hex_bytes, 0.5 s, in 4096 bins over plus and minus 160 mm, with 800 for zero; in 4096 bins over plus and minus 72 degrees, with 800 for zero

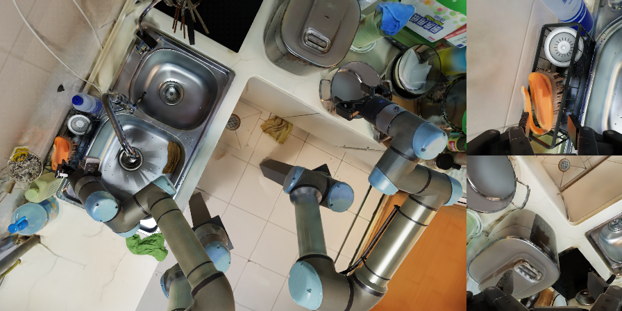R 510 917 114, -18 87 46, -90 4 -43, 87. L -343 1173 -113, -48 82 32, 82 55 -17, 48. Camera 1552, 17 98 -7, 98 -17 0

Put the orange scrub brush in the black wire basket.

80080080080080080000976C86C57A7FB7FE801002
